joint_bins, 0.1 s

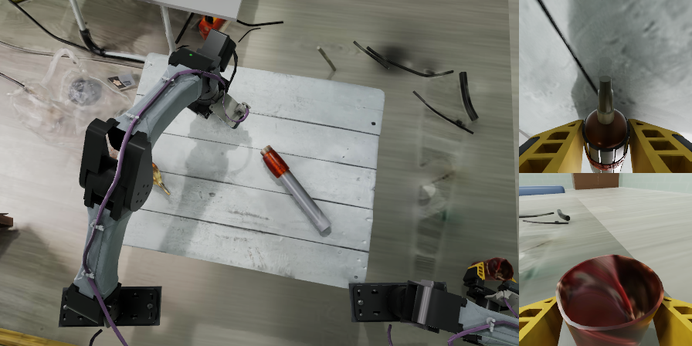R joints -107 183 68 71 -77 -43, 61 -660 -213, 88 -44 -16, -45 -89 0, 69. L joints -26 140 116 -56 -8 100, 472 109 17, 22 5 -98, -80 57 -15, 33. Camera 49 -2 883, 27 -1 -96, -1 -100 1

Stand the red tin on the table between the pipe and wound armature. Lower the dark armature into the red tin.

128 124 125 127 128 128 143 128 126 129 125 128 128 47
